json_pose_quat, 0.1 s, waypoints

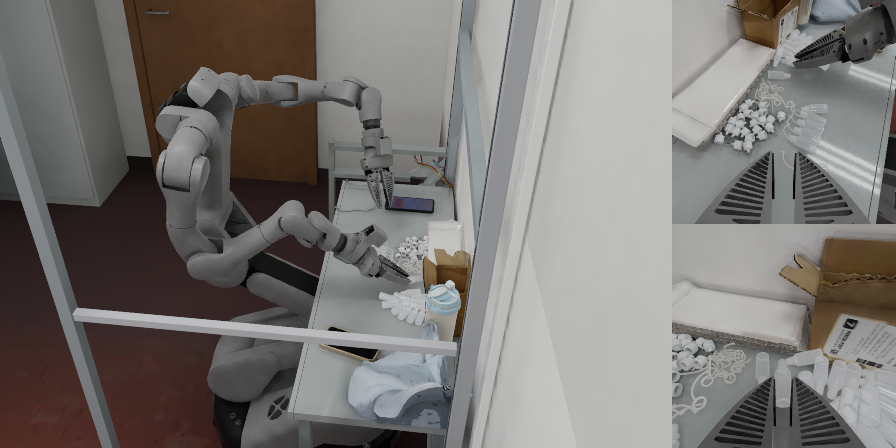R 558 -78 43, 76 21 -61, 26 -97 0, 18. L 482 182 131, 21 -53 -82, -90 -43 4, 23. Camera 518 -1548 1231, -9 82 -56, 99 11 0
{"right": {"position": [0.558, -0.078, 0.043], "rotation": [0.059, -0.890, -0.115, -0.437], "gripper": 0.018}, "left": {"position": [0.482, 0.182, 0.131], "rotation": [0.176, 0.810, -0.506, 0.240], "gripper": 0.023}}

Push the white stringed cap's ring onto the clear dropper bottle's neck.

{"right": {"position": [0.547, -0.084, 0.067], "rotation": [0.075, -0.876, -0.137, -0.456], "gripper": 0.011}, "left": {"position": [0.506, 0.143, 0.122], "rotation": [0.128, 0.833, -0.501, 0.197]}}
